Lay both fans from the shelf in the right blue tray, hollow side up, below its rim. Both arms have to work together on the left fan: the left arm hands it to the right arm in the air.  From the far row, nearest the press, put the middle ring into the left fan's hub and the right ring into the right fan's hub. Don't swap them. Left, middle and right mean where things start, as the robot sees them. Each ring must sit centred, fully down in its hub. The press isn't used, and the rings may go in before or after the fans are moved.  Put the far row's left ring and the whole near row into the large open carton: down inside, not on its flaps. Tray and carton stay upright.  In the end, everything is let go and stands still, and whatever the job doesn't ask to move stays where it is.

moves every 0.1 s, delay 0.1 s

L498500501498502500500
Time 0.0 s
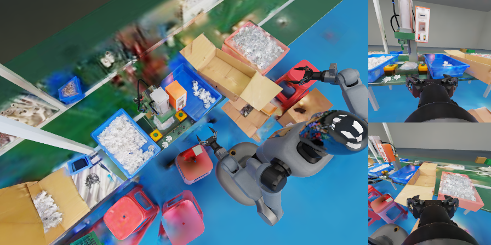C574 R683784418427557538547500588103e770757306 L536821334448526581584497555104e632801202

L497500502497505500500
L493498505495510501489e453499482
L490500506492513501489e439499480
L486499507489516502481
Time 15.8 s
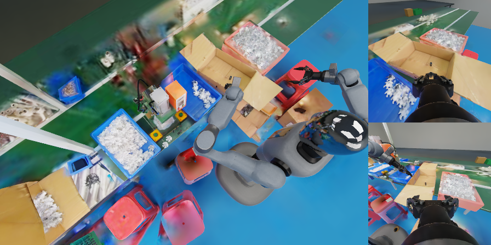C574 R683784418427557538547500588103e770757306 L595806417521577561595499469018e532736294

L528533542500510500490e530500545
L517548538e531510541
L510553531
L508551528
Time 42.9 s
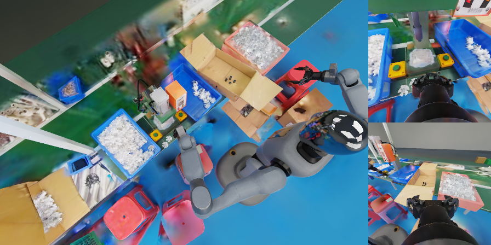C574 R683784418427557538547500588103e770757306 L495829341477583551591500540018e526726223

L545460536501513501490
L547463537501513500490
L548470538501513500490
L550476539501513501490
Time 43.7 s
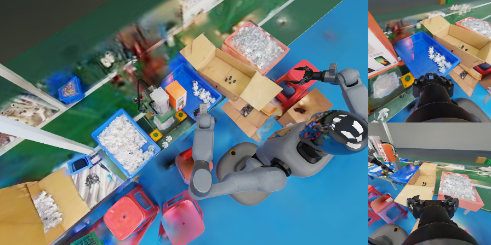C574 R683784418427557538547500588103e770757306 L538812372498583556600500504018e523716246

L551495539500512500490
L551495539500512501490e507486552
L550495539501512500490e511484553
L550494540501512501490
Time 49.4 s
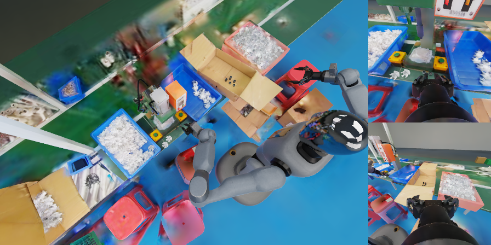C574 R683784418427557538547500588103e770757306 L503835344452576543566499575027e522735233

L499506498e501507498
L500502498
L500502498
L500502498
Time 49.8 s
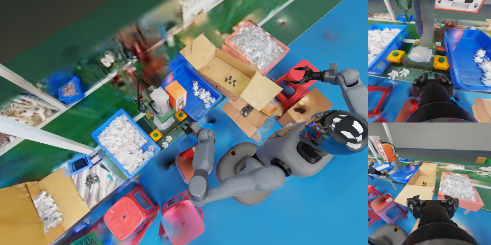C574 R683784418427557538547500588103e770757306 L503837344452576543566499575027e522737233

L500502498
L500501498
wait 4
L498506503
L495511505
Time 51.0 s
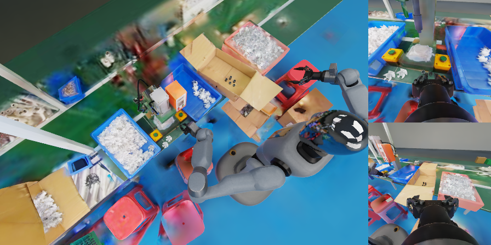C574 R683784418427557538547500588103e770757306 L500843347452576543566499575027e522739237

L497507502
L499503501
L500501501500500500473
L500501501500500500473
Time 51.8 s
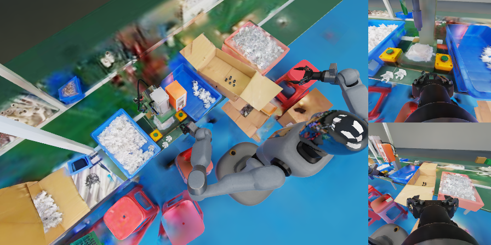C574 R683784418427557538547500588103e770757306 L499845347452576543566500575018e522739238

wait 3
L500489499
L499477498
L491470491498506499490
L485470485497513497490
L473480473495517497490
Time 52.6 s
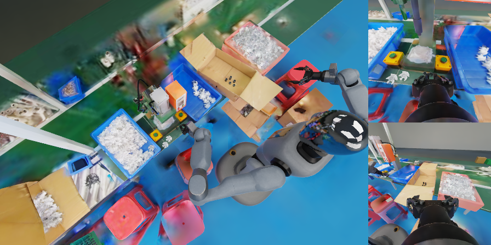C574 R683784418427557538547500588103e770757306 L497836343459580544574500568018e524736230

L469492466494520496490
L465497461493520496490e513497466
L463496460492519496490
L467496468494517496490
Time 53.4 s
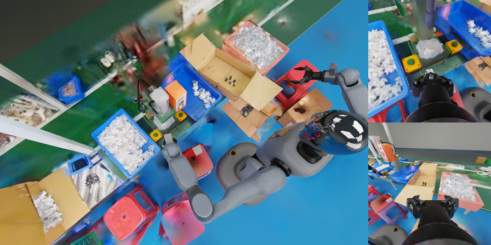C574 R683784418427557538547500588103e770757306 L479837320490590542597499524018e528731216

L496501498
L499498501
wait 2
L499498501
hold
L499503504
L498506507
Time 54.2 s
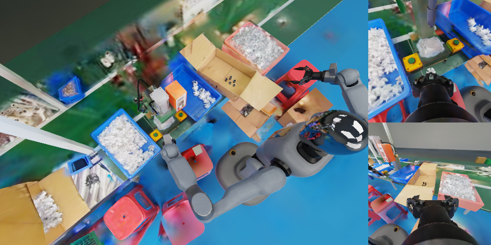C574 R683784418427557538547500588103e770757306 L478838320490590542597500524018e528731217

L499508506
L498507504
L498506503
L498506504e497493510
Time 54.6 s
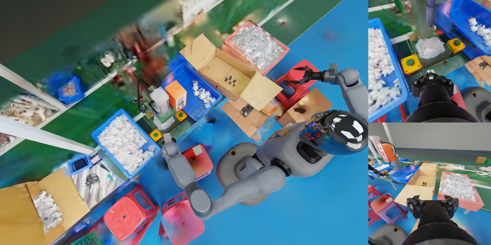C574 R683784418427557538547500588103e770757306 L478841322490590542597500524018e526731220

L498506504e496492511
L497504503
L497501501
hold
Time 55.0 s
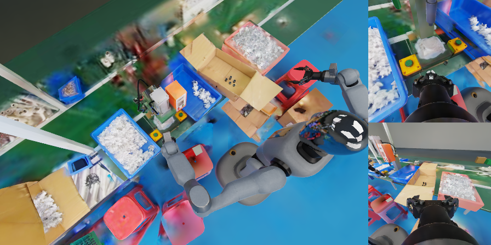C574 R683784418427557538547500588103e770757306 L478842324490590542597500524018e525730223

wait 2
L499501499500500500514
L500500499500500500510
L500500500500500500508
hold
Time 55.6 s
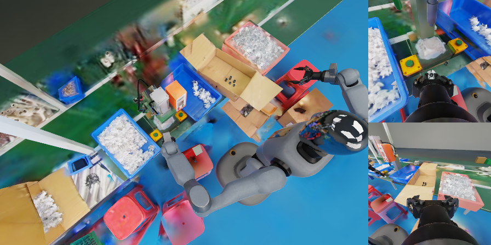C574 R683784418427557538547500588103e770757306 L477842324490590543597500524026e525730223

hold
hold
hold
L501494498500500500530
L502487496500500500530
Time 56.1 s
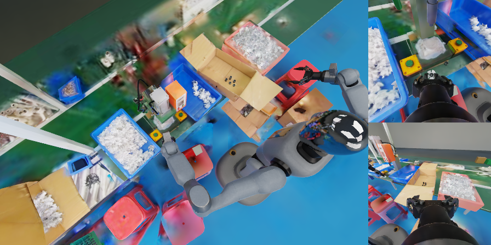C574 R683784418427557538547500588103e770757306 L478842323490590542597500524036e525730223

L500489498501500500520
L500494501501500500505
L499497501
L499498502
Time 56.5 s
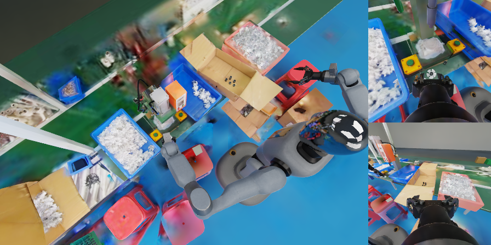C574 R683784418427557538547500588103e770757306 L478840322490590542597499524055e526729221

L498498502
L498498501
L499498501
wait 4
L500507502
L501515503
L503519502
L502518501
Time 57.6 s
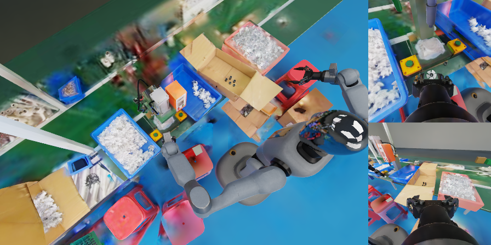C574 R683784418427557538547500588103e770757306 L478843324490590543597500524055e525730223

L501511500
L501506498
L500503498500500500494
L501503498500500500494
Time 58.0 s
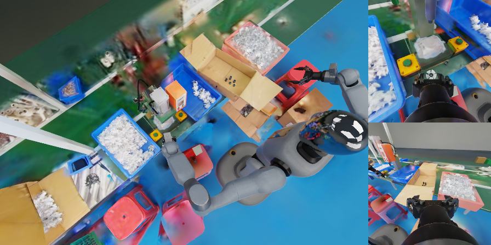C574 R683784418427557538547500588103e770757306 L478845325490590543597500524054e525730224

L501503498499500500488e499496503
L501503497499500500488e499496503
L500499501500500500488
L500500500500500500488
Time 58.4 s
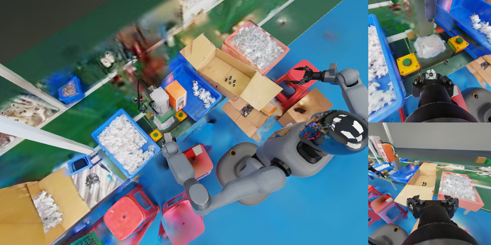C574 R683784418427557538547500588103e770757306 L478846324490590543597500524042e525730225

L500501500500500500488
L500500500500500500494
L500500500500500500494
L500500500500500500494
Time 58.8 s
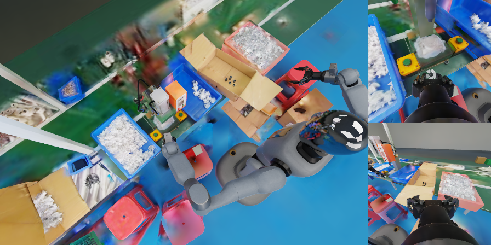C574 R683784418427557538547500588103e770757306 L478846324490590543597500524042e525730225

L500500500500500500504
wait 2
L501489502
L502478503
L514465513501498500500
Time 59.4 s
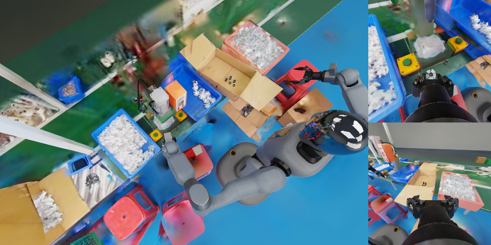C574 R683784418427557538547500588103e770757306 L479842324490590542597500524042e525728224

L527459521501497500500
L545460531501497500500
L552465533501496500500e500482505
L558469533501497500500
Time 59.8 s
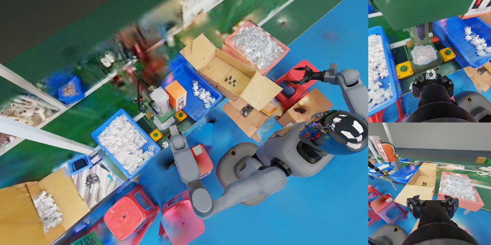C574 R683784418427557538547500588103e770757306 L490829332487590541595500531042e526725222

L555470532500497501500
L554473535500497500500
L552474540501497500500e495475538
L541484549501496500500e494473555
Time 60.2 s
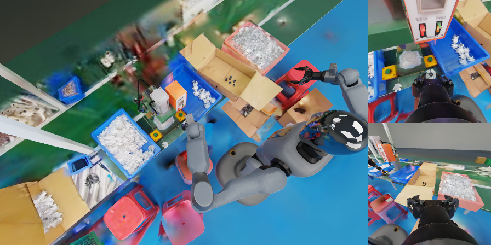C574 R683784418427557538547500588103e770757306 L512818346484590540592499539042e525719231

L531493556500496501500
L517504560500495501500
L509511562500494500500
L494524557500495500500
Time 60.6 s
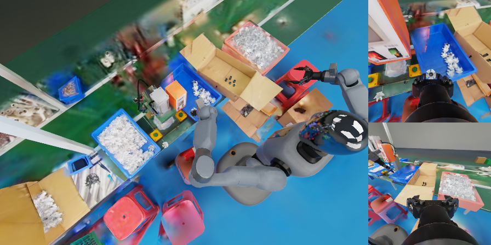C574 R683784418427557538547500588103e770757306 L525816369481590539589500545042e524712257

L484532554501497501500
L474538538
L473536527
L476528516
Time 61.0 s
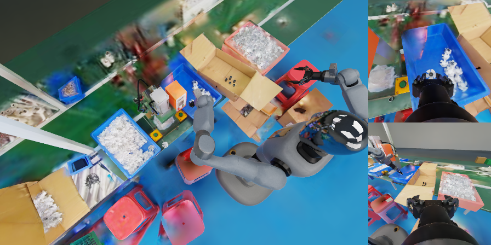C574 R683784418427557538547500588103e770757306 L518831390479590539588499547042e526720280

L484522510
L491517507
L494516504
L497509501500500500515
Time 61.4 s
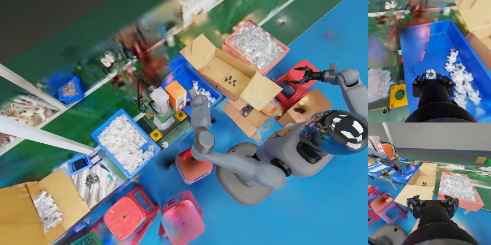C574 R683784418427557538547500588103e770757306 L514839393479590539588500548042e527725285

L498503500500500500515e502498503
L499500501500500500511e502496503
L499498501
L499498501
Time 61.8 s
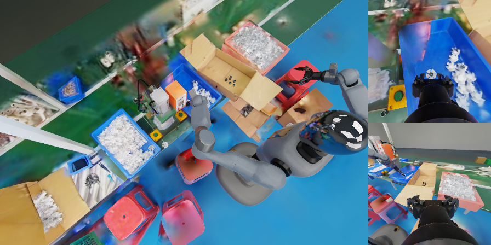C574 R683784418427557538547500588103e770757306 L514840393479590538588500548055e528725286

hold
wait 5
L506491495
L511482490
L521468482
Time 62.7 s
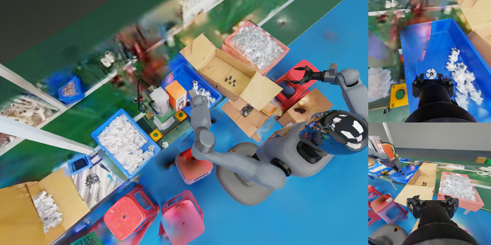C574 R683784418427557538547500588103e770757306 L515836391478590538587500549055e527722282

L529458476
L527458463503501501500
L523463451506500503500
L513479437508498505500
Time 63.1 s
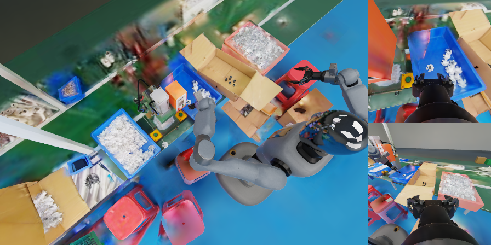C574 R683784418427557538547500588103e770757306 L521819376475587542586500551055e525715263

L509489434510499507500
L501498430510498507500e501526411
L496498433511498507500e512535406
L486502436511497506500
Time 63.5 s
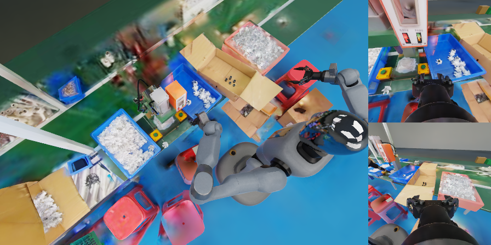C574 R683784418427557538547500588103e770757306 L517814349462574555584503555055e527721228

L481504439510497505500
L472502442511496506500
L468502443511496507500
L465504442511495507500
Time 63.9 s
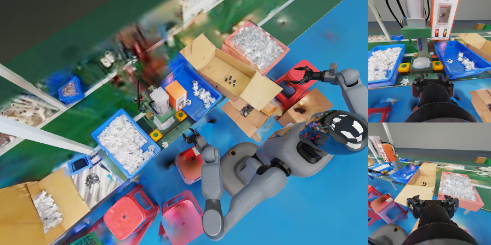C574 R683784418427557538547500588103e770757306 L505813324452559565581502558055e544734193

L463505442511495506500e556511454
L461511444511495507500e538497473
L458513445511494509500
L464529464506496505500
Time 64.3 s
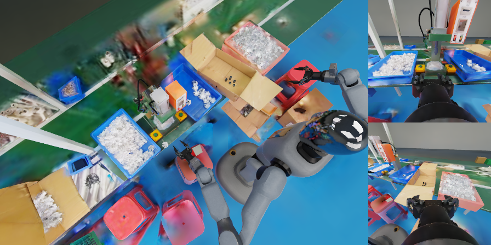C574 R683784418427557538547500588103e770757306 L489814303442539571577499564055e558739180

L469540483501498502500
L476540504e445485542
L481542510e437482557
L490534510
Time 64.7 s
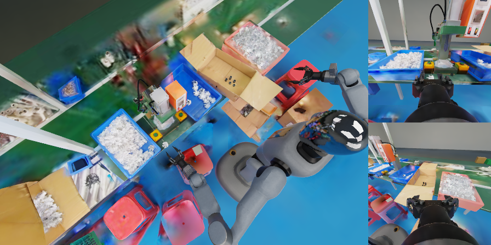C574 R683784418427557538547500588103e770757306 L478829303440536571576499565055e547736189

L494527504
L495513499
L499506499e494497508
L501503498e497497504
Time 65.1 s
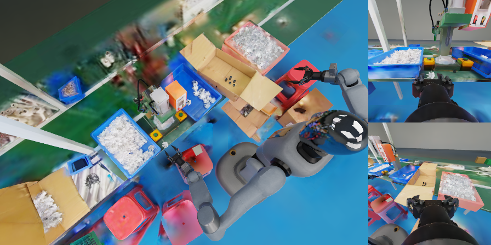C574 R683784418427557538547500588103e770757306 L477836304440537571576500565055e537734200

hold
hold
hold
hold
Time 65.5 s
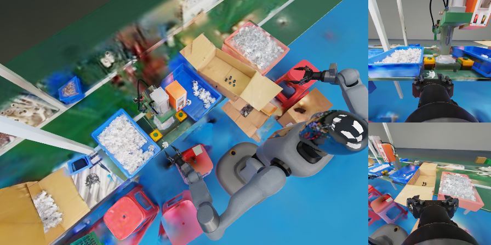C574 R683784418427557538547500588103e770757306 L476836304440537570576500565055e536733201

hold
hold
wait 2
L495506506
L491512512
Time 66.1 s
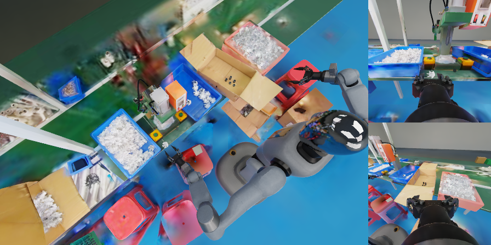C574 R683784418427557538547500588103e770757306 L476837305440537571576499565055e534734204

L488517513
L487519511
L488515511e493513516
L489513510e497515507
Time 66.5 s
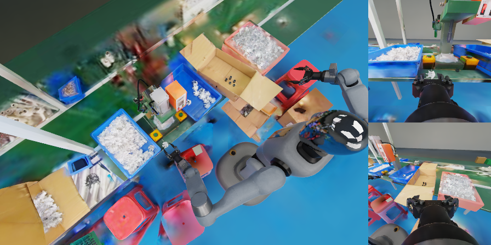C574 R683784418427557538547500588103e770757306 L472843312440537571576500565055e529735215

L493509502
L497504499
L499501499500500499494
L499501499500500499494
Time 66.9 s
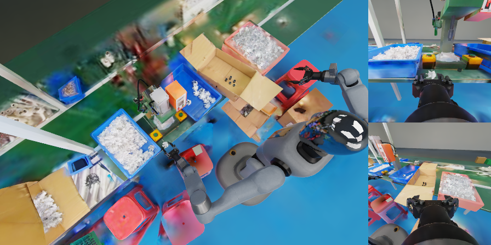C574 R683784418427557538547500588103e770757306 L470845313440538571576499565054e528738216

L499501498500499500488
L498501498500499500488
L500501499500500500488
L500500500500500500488
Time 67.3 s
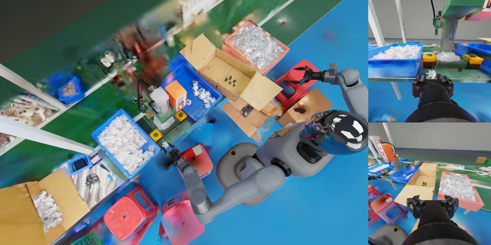C574 R683784418427557538547500588103e770757306 L470845312440538571576499565041e528738216

L500500500500500500488
L500500500500500500494
L500500500500500500494
L500500500500500500494
